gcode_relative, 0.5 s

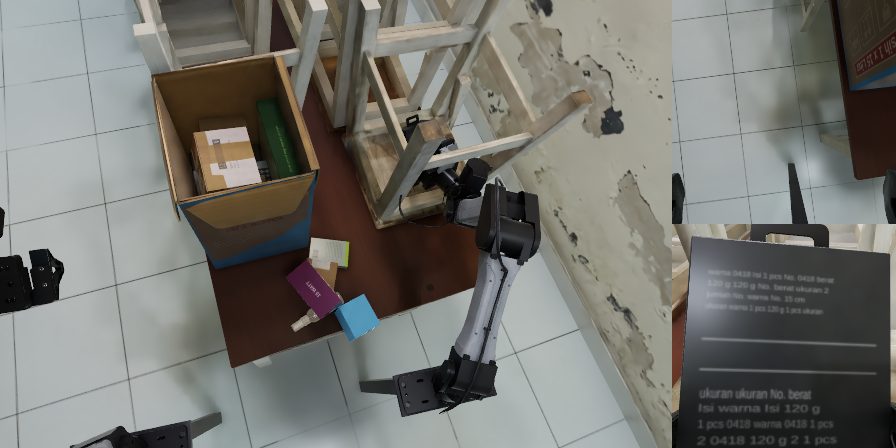R 577 -438 157, 91 30 -28, 31 -95 -1, 92. L 274 353 504, 46 1 -89, 1 -100 0, 98. Camera 61 13 1082, 35 -17 -92, -19 -97 11

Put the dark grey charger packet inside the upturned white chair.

T1 G91 G1 X21.8 Y22.6 Z-25.8 A-7.2 B12.3 C-6.1 S87.3
